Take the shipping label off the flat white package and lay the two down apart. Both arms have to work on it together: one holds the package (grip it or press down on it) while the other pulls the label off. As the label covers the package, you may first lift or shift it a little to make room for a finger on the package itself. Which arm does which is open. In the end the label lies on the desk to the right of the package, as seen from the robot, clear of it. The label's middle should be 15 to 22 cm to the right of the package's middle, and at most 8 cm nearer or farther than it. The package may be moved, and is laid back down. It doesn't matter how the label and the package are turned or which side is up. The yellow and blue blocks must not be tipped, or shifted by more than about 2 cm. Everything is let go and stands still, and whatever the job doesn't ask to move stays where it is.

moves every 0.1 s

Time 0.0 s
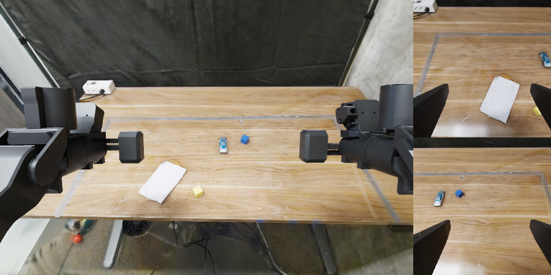C546 R565591334499563578600501500087 L441593336502564577600500498087

R494502500500500500460 L501502502499501500460
R488504500499499501460 L502505504499503501460
R485505500499499501460 L502506505498503501460
R487505500500500501460 L502507505498503501473
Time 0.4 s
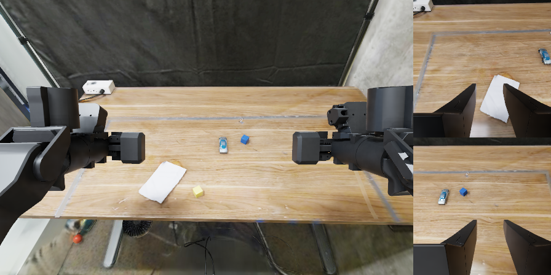C546 R561593334498564577600502501023 L442595338504566575600501494027

R489505500499500501471 L502505504499502501494
R489504500499500501483 L502505504498503501500
R488503500 L502506505498503501500
R486505500500500501500 L502506505498503501500
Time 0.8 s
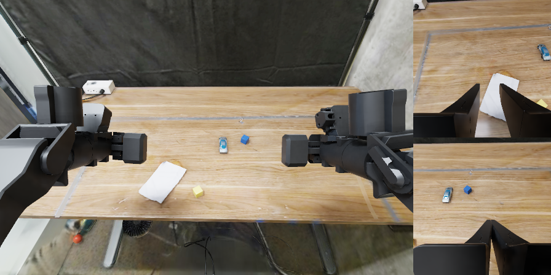C546 R556595333497564577600503501000 L442597340506568574600502491021

R486506500499500502500 L502507505498503501500
R486505500 L502505505499503501500
R486505500 L503506505498503500500
R487506500499500501500 L502506505498503501500
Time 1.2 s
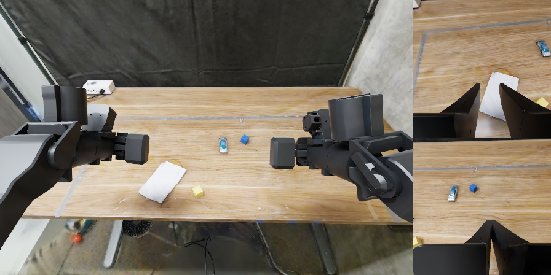C546 R551597333496565576600504501000 L443599341508569572599502487021

R490504500 L502505504
R489503500 L502505504499503501500
R487504500500499501500 L502506504498503500500
R486505501 L503507505498503501500
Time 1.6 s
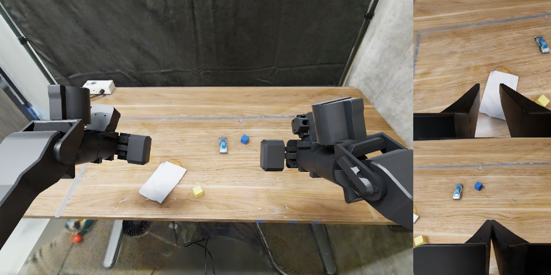C546 R545599333495565575600506502000 L444602343510571570598503482021

R487506501 L503507505498503501500
R486505500499500501500 L502507505498503501500
R487505500 L502506505498503501500
R486505500499500502500 L502506505498503501500
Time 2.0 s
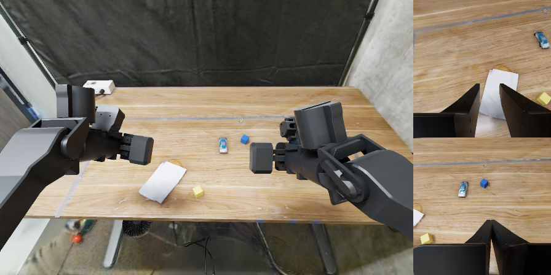C546 R540601333494566575600507502000 L445604345512573567598504478021

R489504500 L502505504
R489504500 L502504504499502500500
R489505500499500501500 L502505505498503500500
R486505500 L502506505498503501500
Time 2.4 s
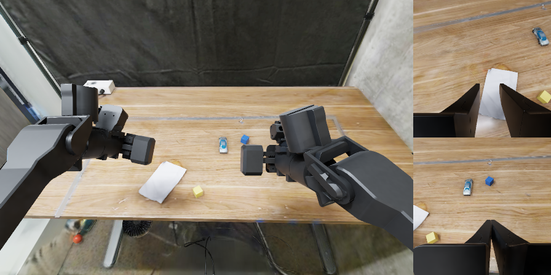C546 R536603333493567574600508502000 L445606347514574566597504475021

R486505501500499502500 L502507505498503501500
R486505500 L502506505498503501500
R486505500499500501500 L502506505499503501500
R485506500 L502506505499503501500
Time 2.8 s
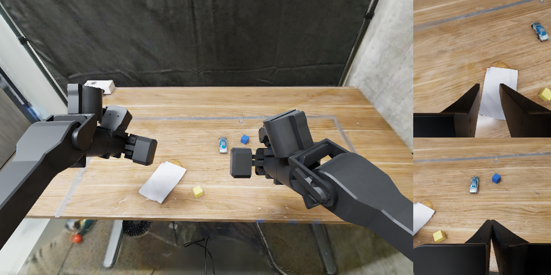C546 R530605333491567573600509503000 L446609348516576563596504471021

R489504501 L502505503
R490505500499500501500 L501505504498502501500
R488505500 L501506504498503501500
R486505500500499502500 L502506505498503501500
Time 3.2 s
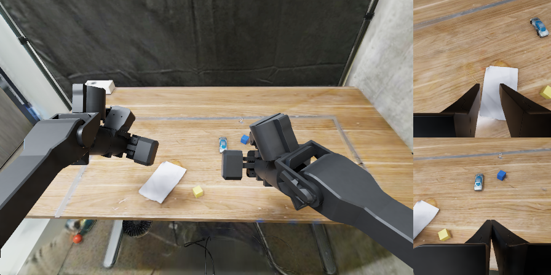C546 R525608333490568572599511503000 L447611350517578561594505467021

R486505500 L502506505498503500500
R486506501499500501500 L502506505498503501500
R487506500499500501500 L503507504498504501500
R486505500 L502507505498503501500
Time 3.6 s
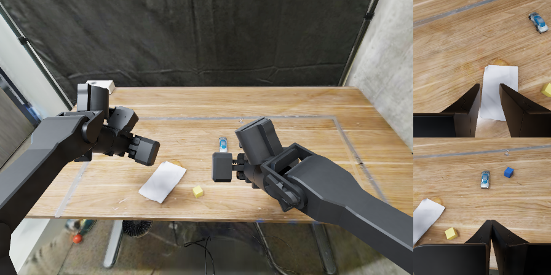C546 R520610333489569572599512504000 L448614352519579558593505463021

R489504500500500501500 L501505504
R489505501499500501500 L501505504499502501500
R488505501 L502506504499503501500
R487505501500500502500 L502506504498503501500
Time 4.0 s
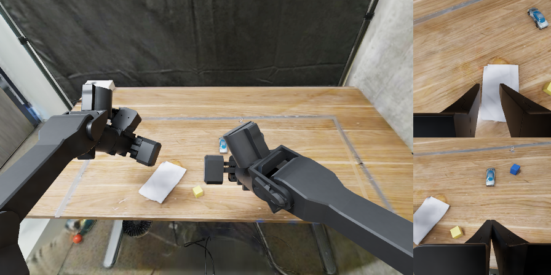C546 R515613333488569571599513504000 L448616353520581555591505459021

R486505500 L502507504498503501500
R486506500499499502500 L502506505498503501500
R485505500 L503507504498503501500
R486505500 L502506505499503501500
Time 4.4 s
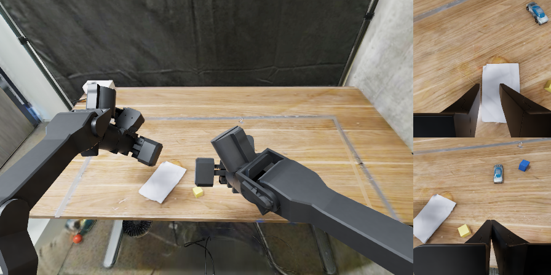C546 R509615333486570570599515505000 L449619355522582552589505455021

R490504500499500501500 L502506503499503500500
R489504500 L501505504499503500500
R488505500 L502505504498503501500
R486505500500500502500 L503507504498503501500
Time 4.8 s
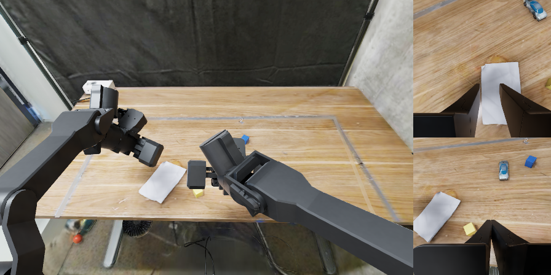C546 R506617333486570570599515505000 L449621356523583550588505452021

R486506500 L502506505498503501500
R486506500499500502500 L501507504498503501500
R486506500 L502506504498503501500
R486506501 L502506504498503501500
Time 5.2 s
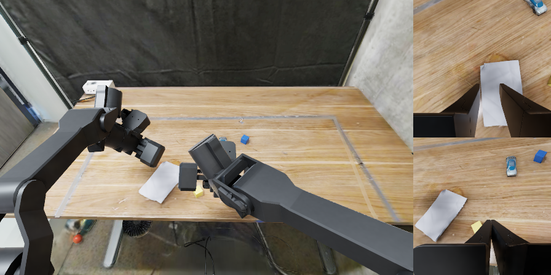C546 R500620333484571569598517505000 L450624358524585547585504448021

R490503501500499501500 L502505504
R490504500 L502505504499502501500
R488505500499500502500 L502506504499503501500
R486506500 L501507504498503501500
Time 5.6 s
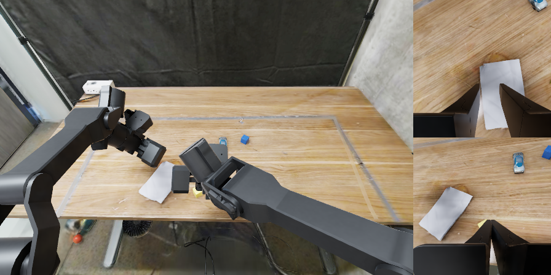C546 R496622333483571568598518506000 L451626359525586544583504445021

R486506501499500502500 L502507504498503501500
R487507500 L501507504498503501500
R486506500 L502507504498503501500
R487507500499499501500 L502506504498503501500
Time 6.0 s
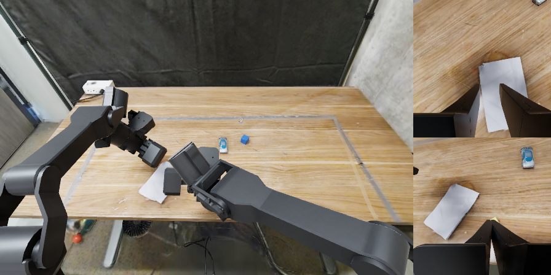C546 R490625333482572567598520506000 L451629361526588541581503441021

R490504500 L502505503
R489505500 L501506503499502501500
R488506500500500501500 L503506503499503501500
R486506500499500502500 L502507503498503501500
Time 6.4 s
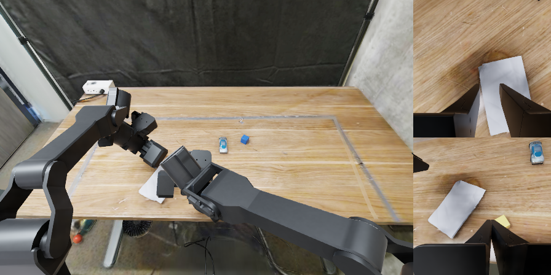C546 R485628332480572567598521506000 L452632362526589538579503438021

R486506501 L502507503498503501500
R486506501 L503507504498504500500
R487507500500499501500 L501508504498503501500
R487507500499499502500 L502507504498503501500
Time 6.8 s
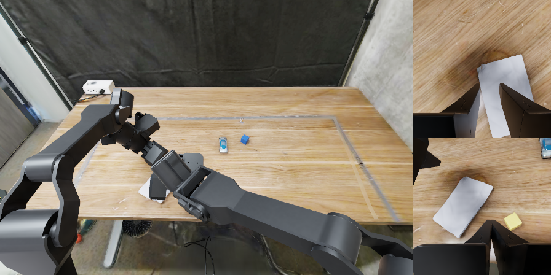C546 R481631332479572566597522506000 L453634363527590535576502435021

R490505500 L502506503
R490505500 L501506502499502501500
R487506500500500501500 L502507502498503501500
R486507500499500502500 L502507504498504501500
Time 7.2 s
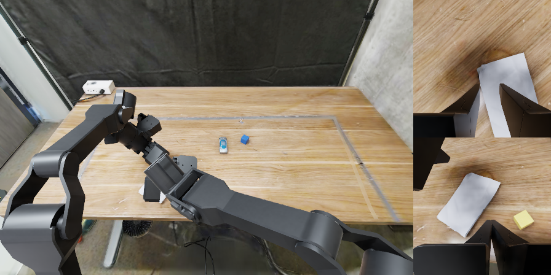C546 R476634332478573565597524507000 L453637365527591531573502432021

R487507501 L502507503498503501500
R487507500 L502508503498503501500
R487508500500499501500 L502508504498503501500
R487507500499499502500 L501508504498503501500
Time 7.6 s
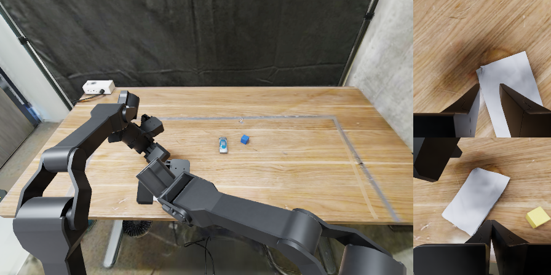C546 R471637332476573564597525507000 L453640366528592528571501429021

R490505500 L501506502
R490505500 L501505503499502501500
R489507500 L502506503498503501500
R487507500500500502500 L502507503498504501500
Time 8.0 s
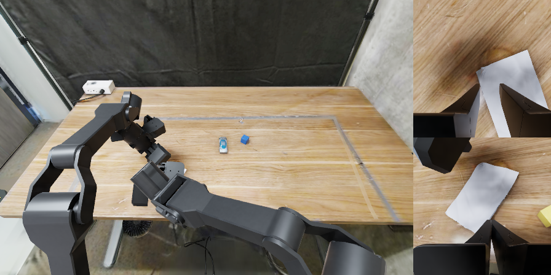C546 R467640332475573563596526507000 L454643367528593525568500427021

R489506500 L501507502498503501500
R490506501 L501507502
R491506500499500501500 L501506502499502500500
R491505499 L501504502499502500500
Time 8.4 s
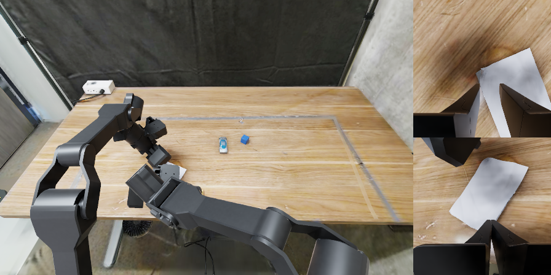C546 R463643332474573563596528507000 L454645368528593522565499424021

R493505500 L501504502499502501500
R493505500 L501504502499502501500
R494504500499500501500 L501504502
R495502501 L501503501
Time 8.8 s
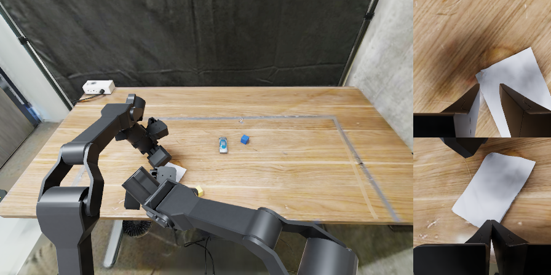C546 R461645332473574562596529507000 L455647368528594520563498422021

R495502501 L501503500499501501500
R496503501 L501502501
R496504499 L500503501499501500500
R496502500 L501503501
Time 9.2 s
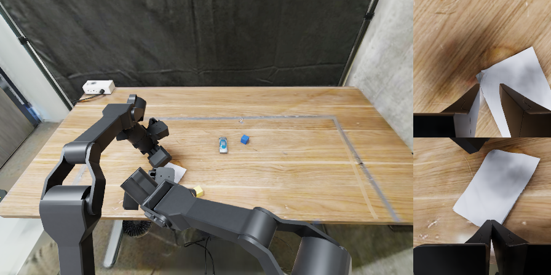C546 R460646332473574562596529507000 L455648369528594520562498422021

R496501500500499501500 L500501501499501500500
R496503501 L500502501
R496503500 L501502501
R496503500 L501503501500501501500
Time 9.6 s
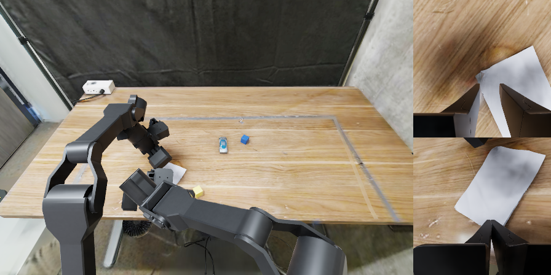C546 R458648332472574561595530507000 L455649369528594518561497421021

R496502500 L501502501
R496502500 L501502501499502501500
R496503500500500501500 L501502501
R497502500 L500502501
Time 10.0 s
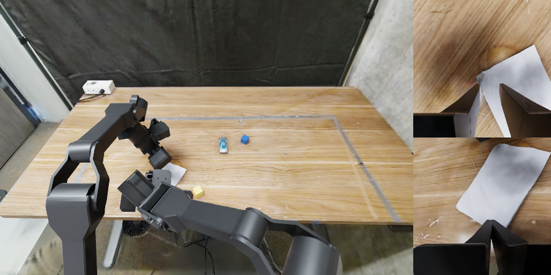C546 R457649332472574561595530508000 L455650369527595517560497420021

R498500500
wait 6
L501502501
L501504502
L501503502
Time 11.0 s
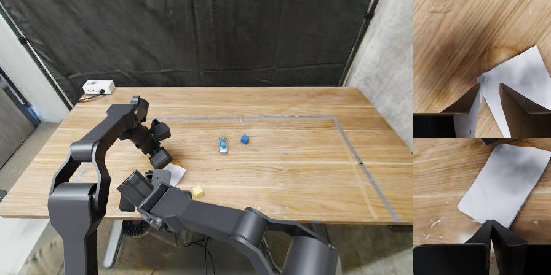C546 R456649332472574561595530507000 L455651370527595517560497420021

L500503502
L501503502
L501504502
L500504502
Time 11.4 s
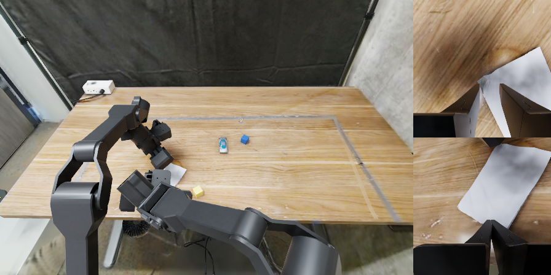C546 R456649332472574561595530507000 L456652370527595517560497420021

L500502501
L500502502
R501502500 L500503502
L500505501
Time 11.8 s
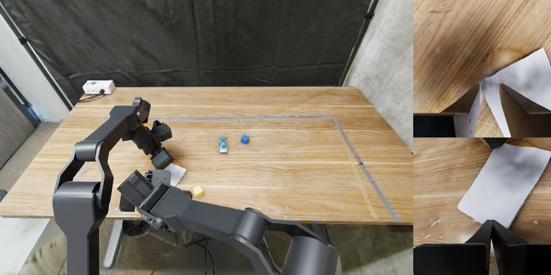C546 R456649332472574561595530507000 L456653371527595517560497420021

L501505501
L500504500
L500503500
L500504500
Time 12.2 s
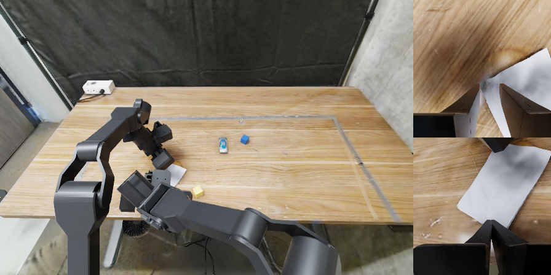C546 R456649332472574561595530508000 L456655371527595517560497420021

L500504500
L500505500
L500504500
L499503501
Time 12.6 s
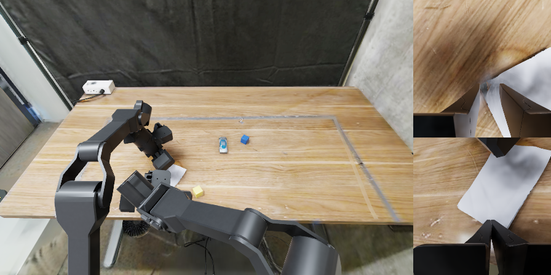C546 R456649332472574561595530508000 L456656372527595517560497420021

L500504499
L500503499
L499503499
L500504499
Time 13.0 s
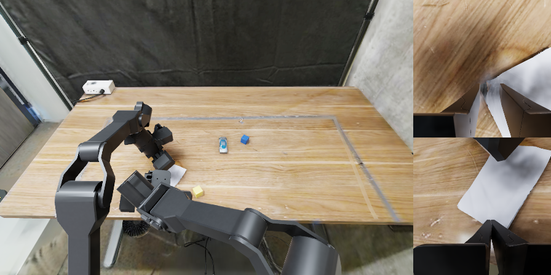C546 R456649332472574561595530508000 L456657371527595517560497420021

L500504499
L500504500
L500504500
L500504499
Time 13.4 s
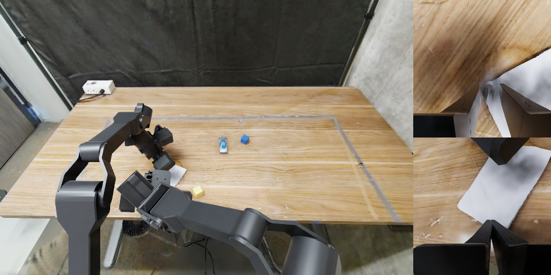C546 R456649332472574561595530508000 L456659371527595517560497420021

L499503499
L500504499
L499503500
L499503499
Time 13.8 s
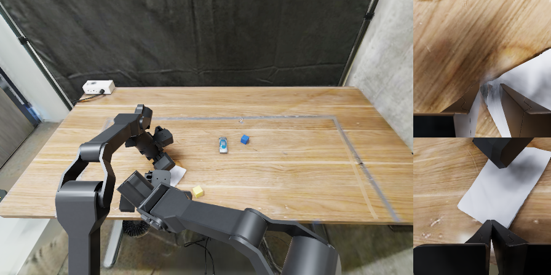C546 R456649332472574561595530508000 L456660371527595517560497420021

L500500500
hold
hold
hold
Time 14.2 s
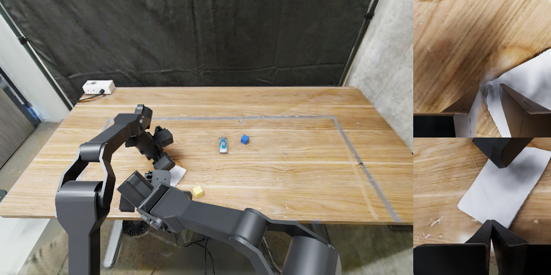C546 R456649332472574561595530508000 L456660371527595517560497420021

hold
L499500500500500500480
L500500500500500500480
L500500500500500500492
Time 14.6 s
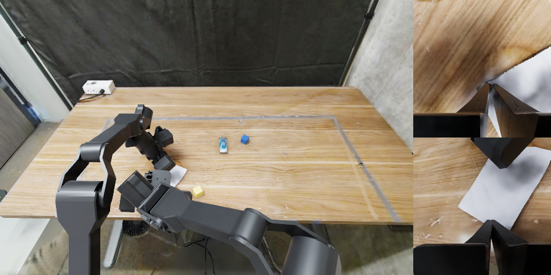C546 R456649332472574561595530508000 L456660371527595517559497420003

hold
hold
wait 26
R499501502 L500496500
R497502502 L500492500
